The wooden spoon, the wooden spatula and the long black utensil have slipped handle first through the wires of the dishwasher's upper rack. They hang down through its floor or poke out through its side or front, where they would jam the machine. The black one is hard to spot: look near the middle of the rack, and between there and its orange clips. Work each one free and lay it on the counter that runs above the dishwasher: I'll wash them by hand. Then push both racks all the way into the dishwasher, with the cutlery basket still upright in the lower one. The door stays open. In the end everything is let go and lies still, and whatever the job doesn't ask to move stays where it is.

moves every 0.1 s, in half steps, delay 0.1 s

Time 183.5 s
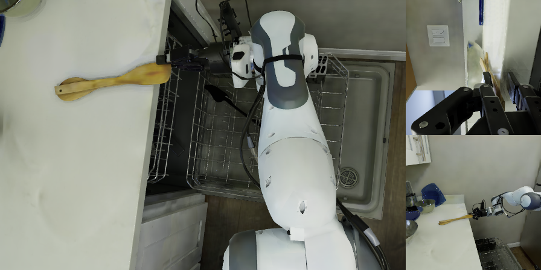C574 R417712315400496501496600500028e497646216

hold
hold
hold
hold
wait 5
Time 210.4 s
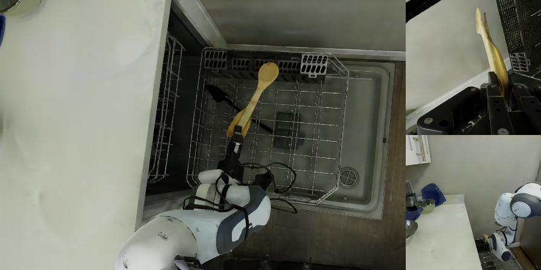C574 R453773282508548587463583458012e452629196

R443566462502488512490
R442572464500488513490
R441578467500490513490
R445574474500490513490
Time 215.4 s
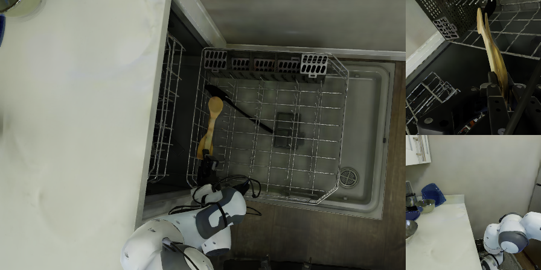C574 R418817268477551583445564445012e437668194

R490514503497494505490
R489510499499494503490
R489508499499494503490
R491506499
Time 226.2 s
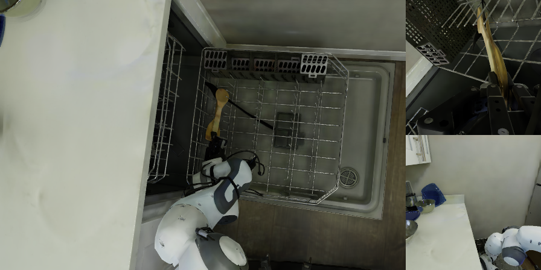C574 R420838285476556579441556442012e447694196

R510506518498498501490
R510504518498498501490
R510504518
R511502515501498502490
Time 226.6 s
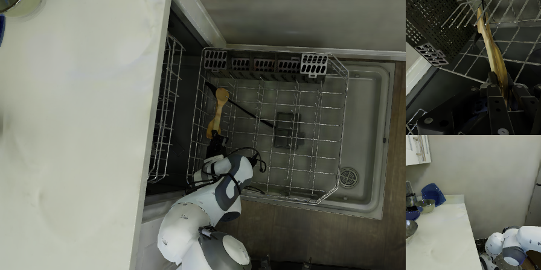C574 R421838287474557578442556440012e448695196

R513498513503498503490
R516496510508498504490
R516492510510498505490
R515492508510500505490
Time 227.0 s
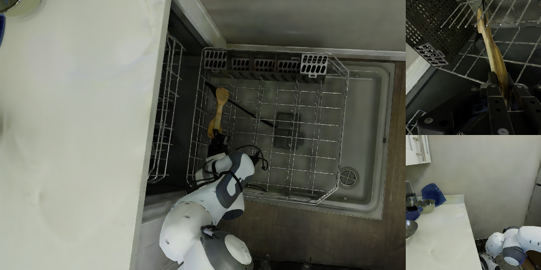C574 R422838287472557578443555439012e449696196

R513490506508502504490
R511488507507502502490
R509488510
R509488510
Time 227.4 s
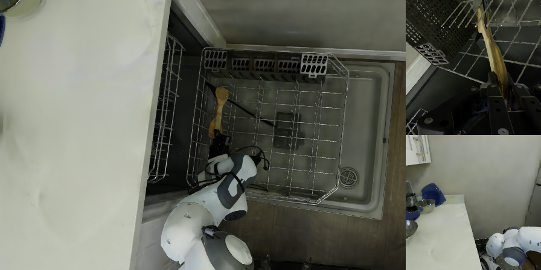C574 R422839287471555578442555440012e449696196

R509488510
R511490507
R508490506
R506492506
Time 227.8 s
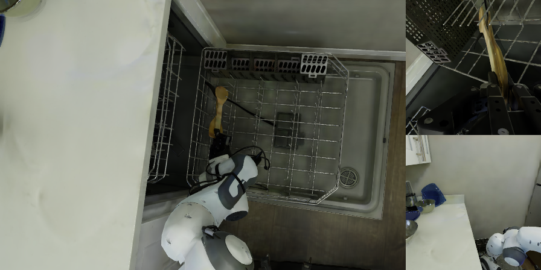C574 R423838288471554579442556441012e449696196

R506492504
R504492505
R503494503
R503496503
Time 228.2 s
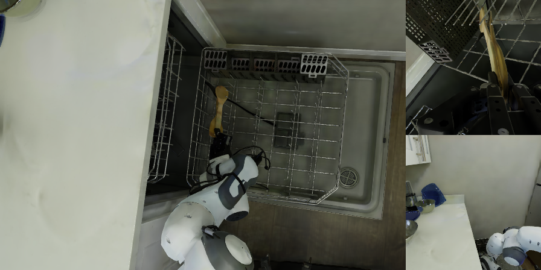C574 R423838288471553580442556441012e449696196

R503498501
hold
hold
hold
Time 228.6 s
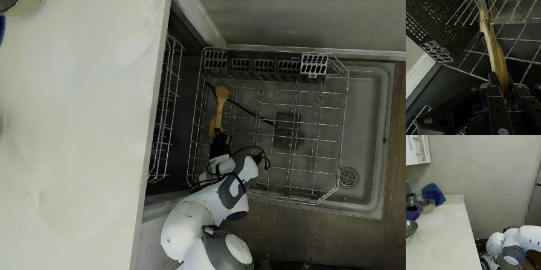C574 R423837288471553580441556442012e449695197

hold
R497502499502498493490
R494504496503496489490
R490504495504496486490
R487506494503496484490
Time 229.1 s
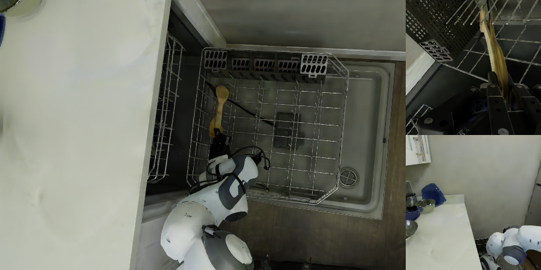C574 R423837288472553580444558441012e449695197

R483506493503494482490
R480508490503494482490
R478510490502492480490
R478514490502492480490
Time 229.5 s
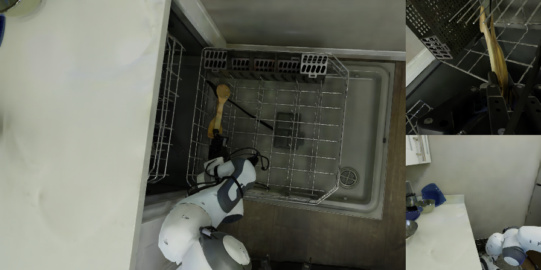C574 R422837287475553581449564443012e448695196

R478516490500492479490
R479516492500492479490
R480518492500492479490
R480520490500492479490
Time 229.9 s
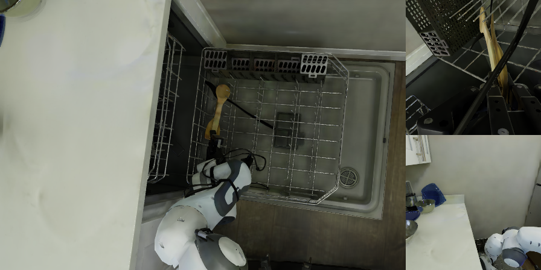C574 R419837286478554581457569442012e447695195

R485520492499492485490
R487520494499492490490
R492520494500494494490
R492520494499494496490
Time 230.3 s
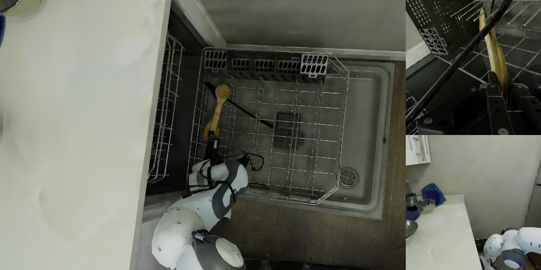C574 R418837286481555581462572442012e446695194

R492520494
R491520497
R491516497
R489512497
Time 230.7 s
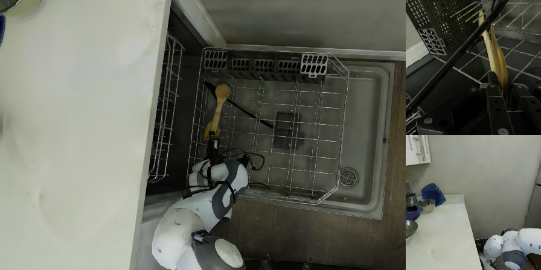C574 R419838285481556581464573441012e446696193

R489508497
R489502497
R491500497
R491498497
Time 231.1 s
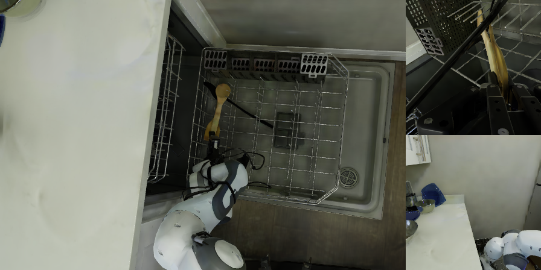C574 R418840285480556581466573441012e446699192

R492498496
R492498496
R494498496
R496500495
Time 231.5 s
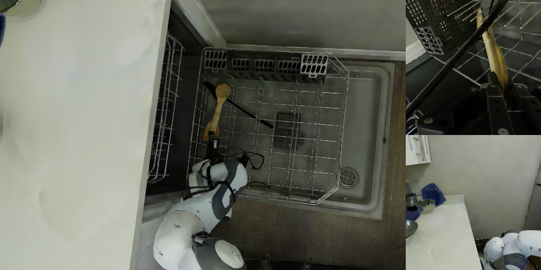C574 R418840286480556581465573441012e446699192

R496500495
R497500497
hold
hold
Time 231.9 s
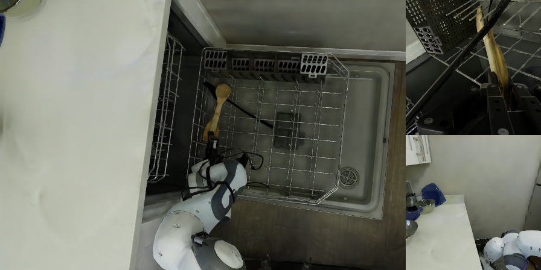C574 R417840285480556581464573441012e446699192

hold
R498494501501502502490
R497490505501504504490
R496486508502504506490
R495482510502506508490
R494478513503506510490
R492474515503508510490e506478517
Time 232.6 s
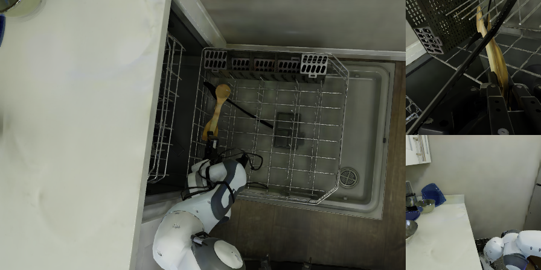C574 R417839286480555581462571441012e446699192

R495474516505508509490e506476519
R497472516505508509490
R502472518505508509490
R503472516504510507490
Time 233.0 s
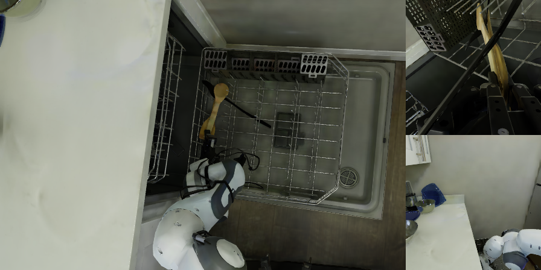C574 R414838287479554581457570443012e446698193

R506476513504508505490
R510478511505506503490
R513482508504506501490
R513484508504504501490
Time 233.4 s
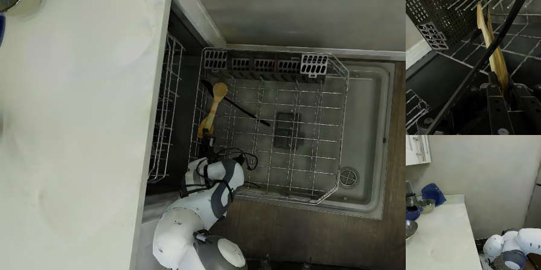C574 R413836288479553582454569444012e446697194

R515484508
R515484508
R513486506
R513490506
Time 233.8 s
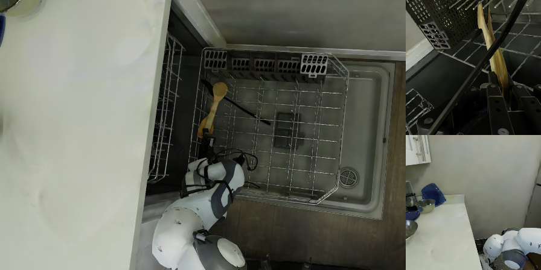C574 R414835288479552583453569445012e446696194

R511492507
R508496506
R506498504
hold
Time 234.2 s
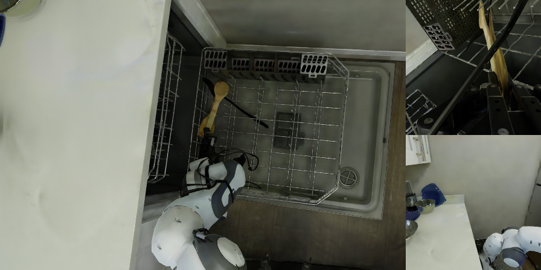C574 R415834289480552583452569446012e446694195

hold
hold
hold
hold
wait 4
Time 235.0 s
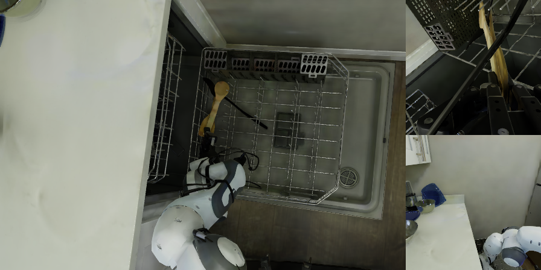C574 R415834289480552583452569446012e446694195

hold
R497504497503498495490
R495504491506496492490
R492506488507496489490
